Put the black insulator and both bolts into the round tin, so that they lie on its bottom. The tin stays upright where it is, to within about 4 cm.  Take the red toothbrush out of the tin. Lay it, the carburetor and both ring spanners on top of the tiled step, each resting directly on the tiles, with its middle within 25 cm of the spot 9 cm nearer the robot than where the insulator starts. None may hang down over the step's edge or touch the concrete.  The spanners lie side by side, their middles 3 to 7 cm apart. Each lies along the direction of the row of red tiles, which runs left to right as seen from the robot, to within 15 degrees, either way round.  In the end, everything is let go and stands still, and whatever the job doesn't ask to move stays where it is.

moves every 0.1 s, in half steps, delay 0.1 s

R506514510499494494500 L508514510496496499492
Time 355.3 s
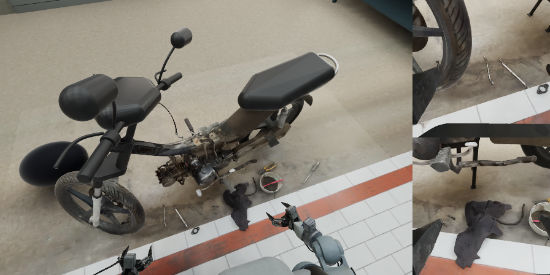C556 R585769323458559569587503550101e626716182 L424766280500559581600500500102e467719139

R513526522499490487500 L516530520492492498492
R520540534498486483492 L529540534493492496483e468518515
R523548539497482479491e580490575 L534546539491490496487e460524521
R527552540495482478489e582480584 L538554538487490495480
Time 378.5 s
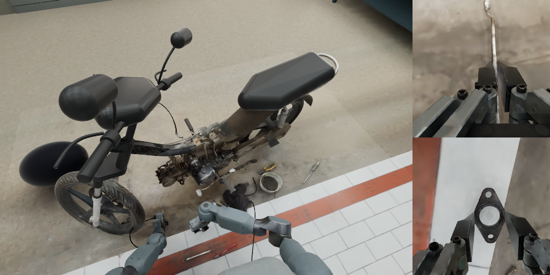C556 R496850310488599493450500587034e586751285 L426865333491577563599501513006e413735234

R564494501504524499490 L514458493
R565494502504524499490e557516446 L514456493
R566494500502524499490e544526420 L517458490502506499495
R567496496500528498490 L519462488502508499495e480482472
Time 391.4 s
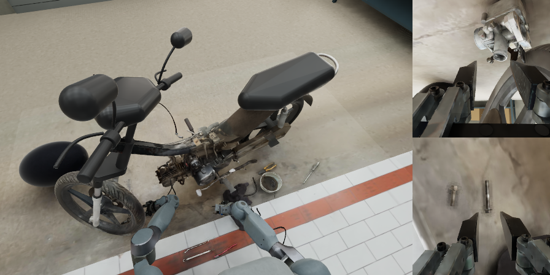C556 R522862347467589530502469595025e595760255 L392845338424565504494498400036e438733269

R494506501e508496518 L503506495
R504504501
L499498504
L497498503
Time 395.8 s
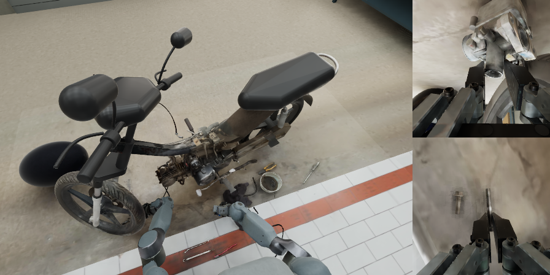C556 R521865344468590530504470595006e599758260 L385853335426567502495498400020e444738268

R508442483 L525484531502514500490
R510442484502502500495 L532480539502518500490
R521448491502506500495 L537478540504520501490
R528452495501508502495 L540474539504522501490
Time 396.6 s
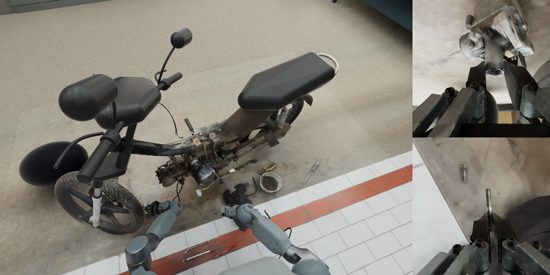C556 R535852340472591531513472595006e611756251 L404848342430568523466497406019e432736261

R553488519500514500495 L567462519504524501490e472502470
R555490520500514500495 L571468503504520499490
R556490522500516498495e498502477 L572470499504520499490
R556490522500514498495e492506473 L567466496504520499490
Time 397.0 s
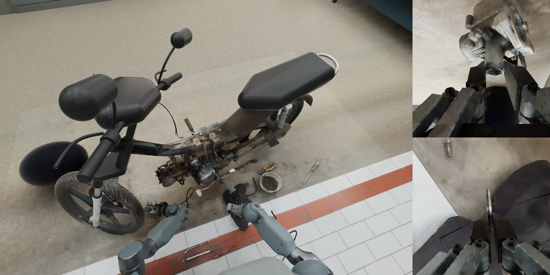C556 R547851343477592532522473594006e613755247 L417842342434567534452497412019e427736256

R552490521500514500495 L563466487502524499490
R554490524500516498495 L561466480502526500490e467500457
R554490524500516498495 L552470465502532500490e459500440
R555490526500514498495e489506487 L549478452503534497490
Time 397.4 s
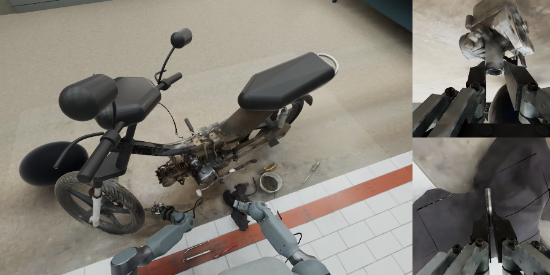C556 R557850345481592533532474591006e612756244 L429837337441567546437497423019e419734249

R557490528500514498495e482508489 L534480445502536499490
R551492527500516500495 L530482444502540499490
R554492530500516498495 L525484440502540499490e445468424
R554492530499514498495 L520484437502538499490e450466420
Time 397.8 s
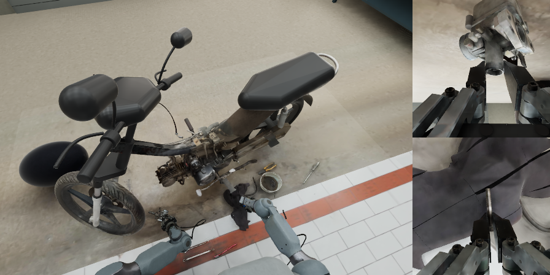C556 R568850349486593534540475588006e610757243 L434835324456567560418497443019e409729236

R559492535499514498495e480508507 L520486435501538496490
R561492538501516496495e472512505 L520484437502540499490
R553492536500516498495 L518484436502538500490
R552492538500516498495 L520486435500538498490
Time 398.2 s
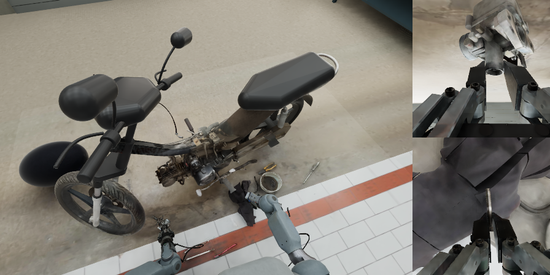C556 R579849354491594533548475584006e608758245 L437834309475567570405497468019e400720222

R554490540500516498495e478506521 L520484437502538499490e471450441
R554490540500514498495e474508522 L516484436502538499490e475452442
R549492543500514498495 L516486436500538498490
R551492545500516498495 L515484440502538500490
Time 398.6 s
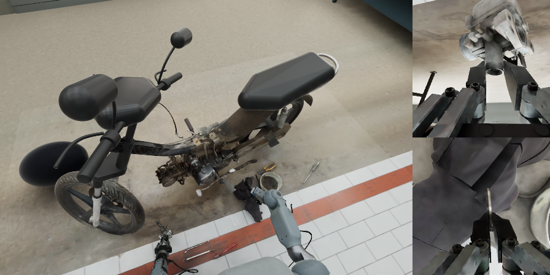C556 R589848361495595532556476579006e605758249 L441832295496567574400498497019e394710212

R551492544499516498495 L515486438502538499490
R553490544499514496495e474504537 L516486436502538499490
R555490544501514496495e470504536 L511486437502536500490
R545494542500516500495 L511488437502536500490
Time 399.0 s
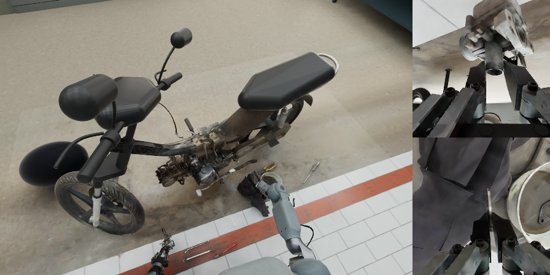C556 R598847368500595531563476574006e603758257 L445831280517567572403498525019e391700206

R550496539499514498495 L513486437502538499490e496464468
R550492541500514498495 L511486437502538499490e495466470
R551494544500514498495e476494546 L506502452502528500490
R549498543499514498495e471494551 L506516468502522500490
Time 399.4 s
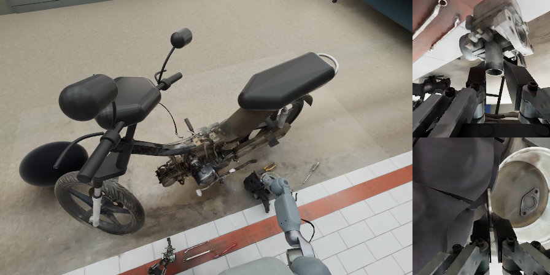C556 R609847375505595529569475568006e600757265 L447830266535568565413498548019e391696202

R532514539500512500495 L507528487502512499490
R529526534500510500495 L502536500
R519540523500506500495 L502524507
R513544522500504500495 L501510506
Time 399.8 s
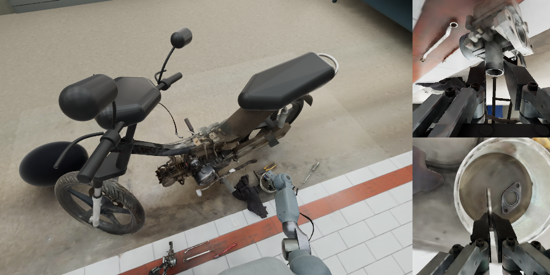C556 R615853381508596529573475563006e596755274 L448837263538568563415498553019e391699203

R507546514 L502502509
R499540512e479488536 L504502509
R498534510e480490530 L504500509e505508489
R496518509 L504496507e503504486
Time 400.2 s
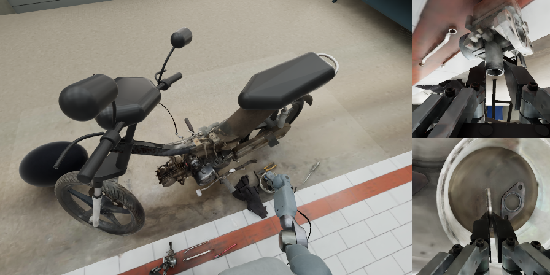C556 R616862383508596528574476563006e594752281 L447839263538568563415498553019e392701203

R500512508 L504494507
R501512513 L504494509
R500512510 L503496511
R501508511 L503496511
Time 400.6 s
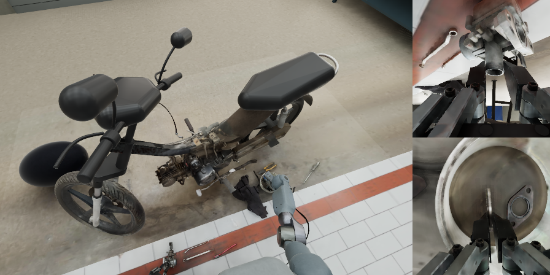C556 R616865383508596527574476563006e593751285 L447839263538568563415498553019e392702202

R503506511 L504496509
R503506511 L504496507
R501506511 L504498507
R502506509 L504498507
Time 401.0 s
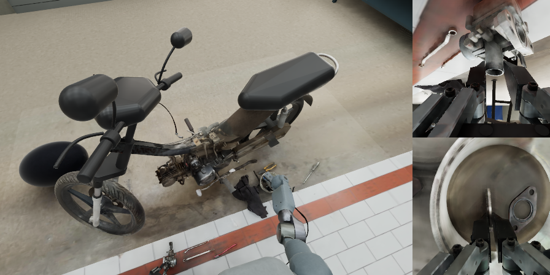C556 R616868384508596527574476563006e592749287 L448840264538567563415498553019e392702202

R502500509 L502498507
R501498506
R501498504
R501498504
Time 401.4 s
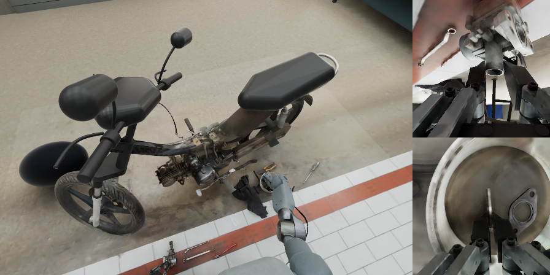C556 R616868385508596528574476563006e592748289 L448839264538567564415498553019e392703202

R501498504
R501498504
R501498504
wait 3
R500498502500500500514 L500500500500500500532
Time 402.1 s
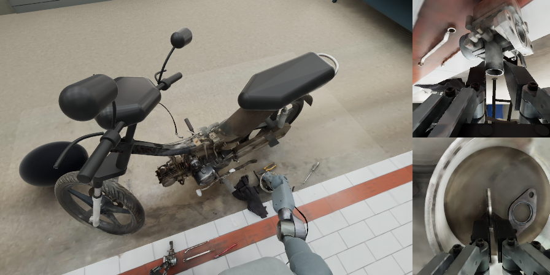C556 R616868385508596528574476562006e592748289 L448839264538567564415498553019e392703202

R500498502500500500513 L500500500500500500532
R502498500500500500510 L499502498498500500527
R502500500 L499504494498500500509
L497504495
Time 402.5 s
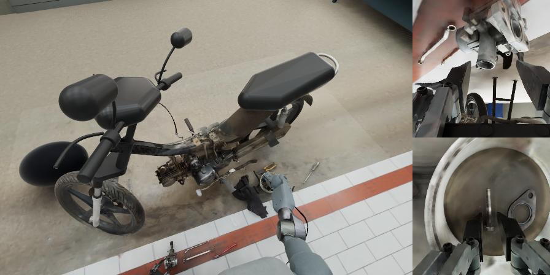C556 R616868385508596528574476562017e592748289 L448839265539566564415499553049e392702202

L497502495
L499502498
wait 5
R497482495 L493488486
R497466489 L485476476
R493448488 L480464466
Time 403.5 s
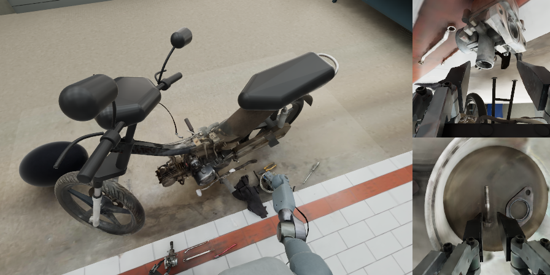C556 R617864384508596527575476562017e593750285 L446837262538567564415498553049e392699201

R491440485 L481456462
R493432488504498499507 L474452481
R491434487502498499507 L468452503
R490436483502500500508 L467454535
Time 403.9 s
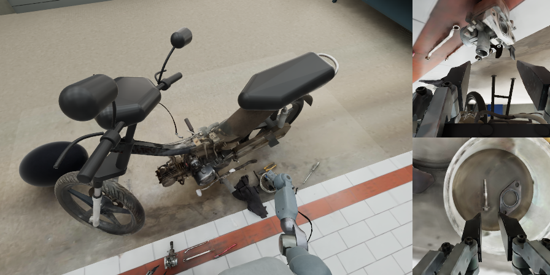C556 R616852380508596527574476562023e595755274 L440829257539567563415499553049e390690198

R490434483 L468460554
R489442470500500502508e494516459 L471462561
R487448462499500504507e486516457 L469464560
R475464451498502510516 L467464558
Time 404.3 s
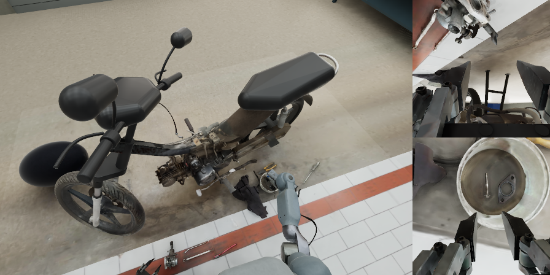C556 R613840374506596527575478562031e596758266 L434822267539567563415500553049e390684196

R479476443496504509513 L467462558
R476488438496504509518 L467462558
R475494436495502511512e477514451 L467462558
R473498434495502513517e475512453 L480476538
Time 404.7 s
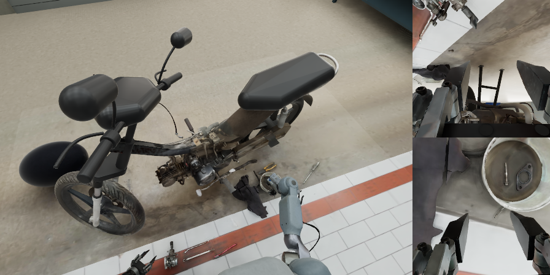C556 R609837362500597523577485562052e595760256 L428815277539567563415500553049e389681196

R473498436495504513512 L489490518
R477498435495504511517 L499498504
R475498434495504511512
R475504434496502509518
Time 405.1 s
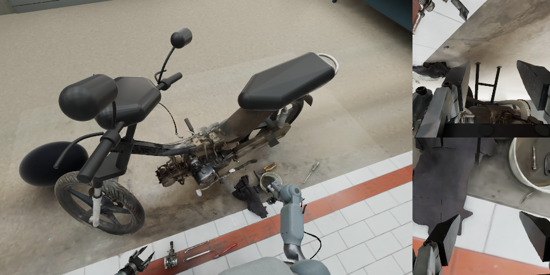C556 R605837349492598520580494560072e592762247 L426814278539567563415499553049e389680195

R475510436496502509512
R477520443496502507510
R484526455497502503505
R486524464
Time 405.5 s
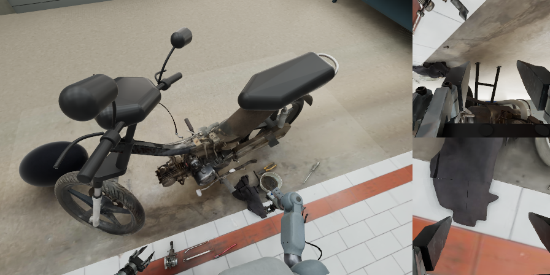C556 R601840339489598517581499559086e590762239 L426814279539567564415499553049e389680195

R489514479
R492512484
R491514485
R490516483e506498483
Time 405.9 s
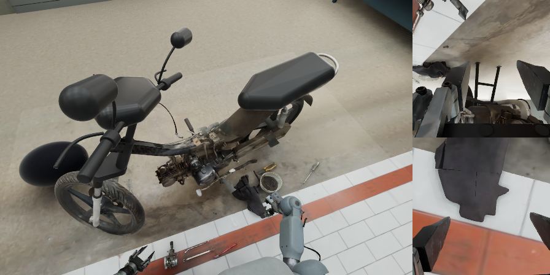C556 R600843335489598517581499559087e589762235 L426814279539567564415499553049e389680195

R491512485e510498486
R498512485
R495512486
R493512488
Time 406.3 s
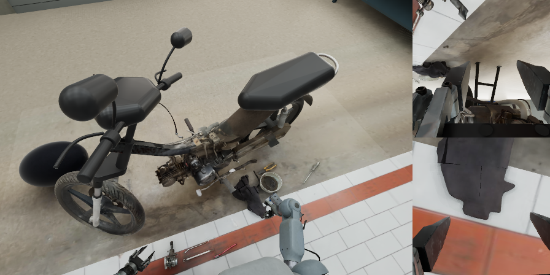C556 R599845333489598518581499559087e589762233 L426814279539567564415499553049e389680195

R491512487
R492508490
R494506492
R495504495
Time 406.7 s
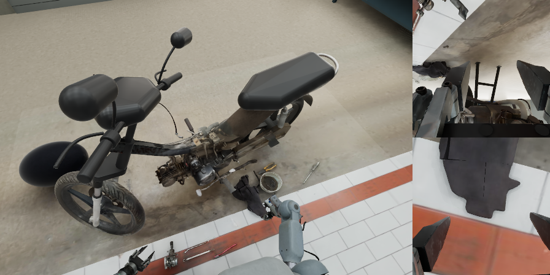C556 R599846332489598517581499559087e588762232 L426814279539567564415499553049e389680195

R495502495
R495502497
R495502497
hold
hold
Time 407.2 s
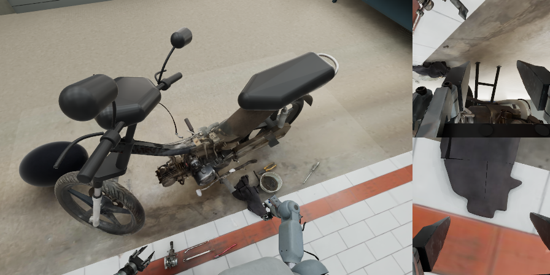C556 R598847331488598517581499559087e587762231 L426814279539567564415499553049e389680195

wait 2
R500506498507504506500
R503512497514510510500
R509522488519516513500
R509524488525518514500e479492445
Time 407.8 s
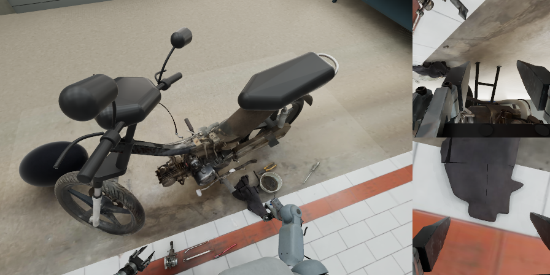C556 R598849332483594528584499554087e584762226 L426814279539567564415499553049e389680195

R510532484523518514500e491488446
R511538480519514513500
R505526487510510509500
R503522495503506503500e524494485
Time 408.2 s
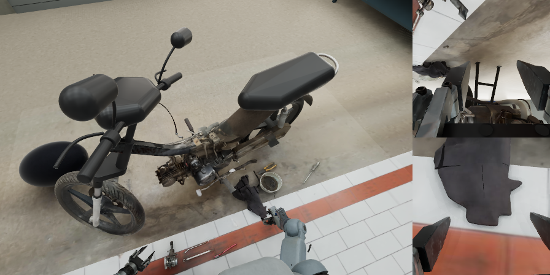C556 R599854330478588543589500545087e582760219 L426814279539567564415499553049e389680195

R498516508e542494490
R499522498
R496518501500500500500
R499508504e534494494
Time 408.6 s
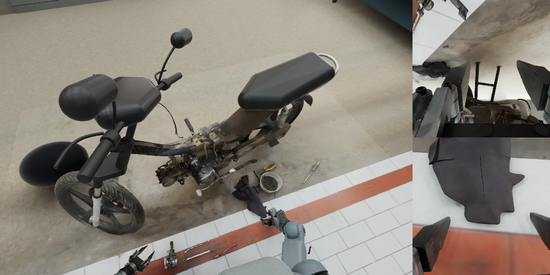C556 R598857331478587545590500544087e586759218 L426814279539567564415499553049e389680195

R499506506e545492495
R500512498
R496514501
R499512506e530496503
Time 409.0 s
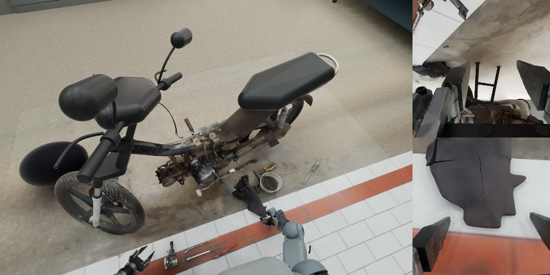C556 R598859331478587545590500543087e591759217 L426814279539567564415499553049e389680195

R500506508500498500482e531496501
R503504497499496498482
R499504496500500500488
hold
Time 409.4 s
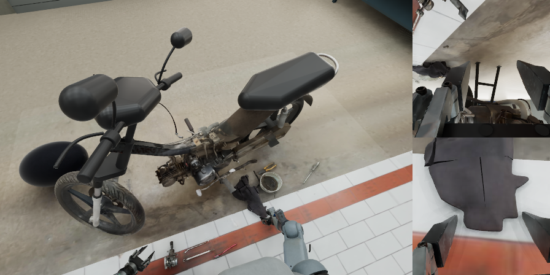C556 R598860332478586545590500544070e593758218 L426814279539567564415499553049e389680195

hold
hold
hold
R502500500500500500479
R502500500500500500479
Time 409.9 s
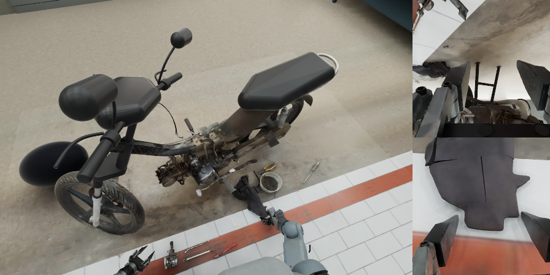C556 R598860332478586545590500544064e593758218 L426814279539567564415499553049e389680195

R500498500500500500485
R498500500500500500494
hold
hold
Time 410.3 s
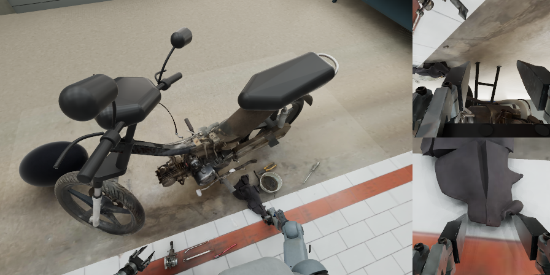C556 R598860332478586546590500544050e593758218 L426814279539567564415499553049e389680195

hold
hold
hold
hold
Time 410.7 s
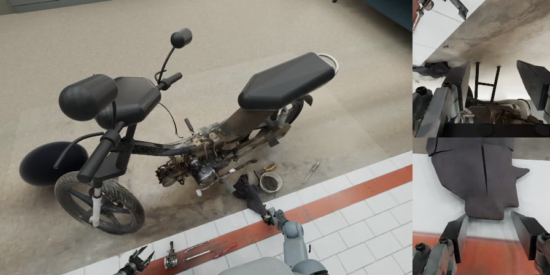C556 R598860332478586546590500544049e593758218 L426814279539567564415499553049e389680195

hold
hold
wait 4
R500494498500500500512
R503486497500500500512
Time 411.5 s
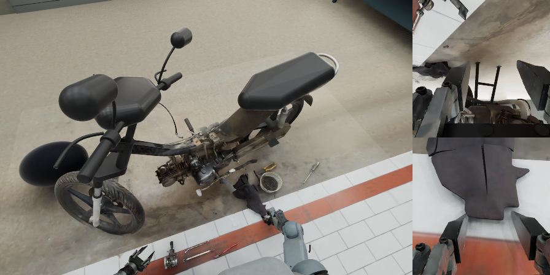C556 R598860332478586545590500544052e594758217 L426814279539567564415499553049e389680195

R504478499500498500528e532490489
R503474503500498498522e540488489
R494482525501492496526
R474488547500488500515
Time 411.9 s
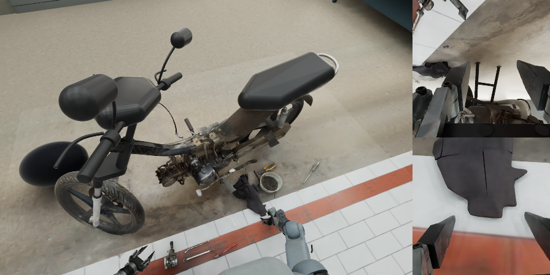C556 R596856332477587544589500546083e598757218 L426814279539567564415499553049e389680195

R471494561502488500517
R476500556502490499511e525504549
R486502532500496500507e525500531
R492508525
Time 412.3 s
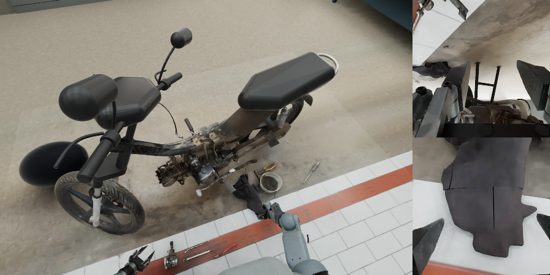C556 R591856342474586543586500551100e601758225 L426814279539567564415499553049e389680195

R490516522
R493510521
R496510516
R499514514e510500517
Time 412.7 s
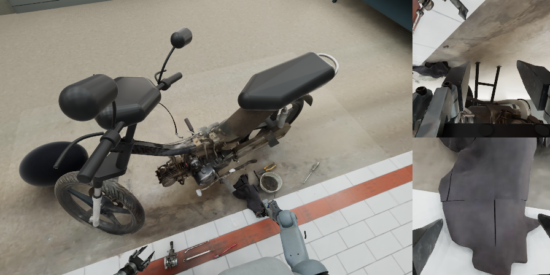C556 R589859345474586543586501551101e602759229 L426814279539567564415499553049e389680195

R497512512e515498516
R502510507
R503510503
R503512503
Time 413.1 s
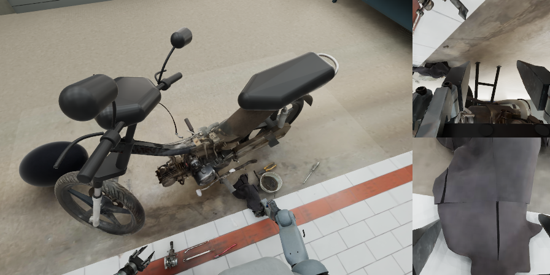C556 R588861346474586543586500551101e603759231 L426814279539567564415499553049e389680195

R502510500
R502502499498498500486
R503498497498498500486e517494498
R501496494500500500475
